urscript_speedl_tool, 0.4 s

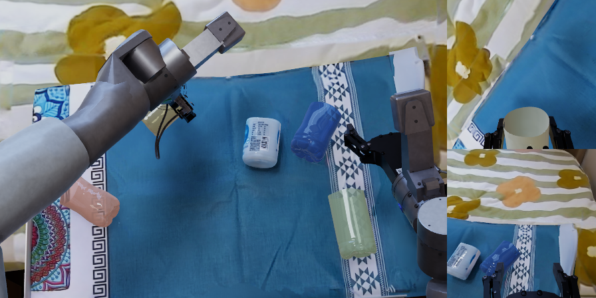R 233 948 385, -16 58 80, 98 -1 20, 70. L -86 1041 474, 3 96 28, 66 19 -72, 59. Camera 1121, 0 94 35, 100 0 0

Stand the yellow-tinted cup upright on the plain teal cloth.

speedl(in_tool([0.000, 0.000, 0.000, 0.00, 0.00, 0.00]), a=5) # right
rq_move(0) # right
speedl(in_tool([-0.024, 0.078, -0.061, -0.20, 0.56, 0.07]), a=5) # left
rq_move(66) # left
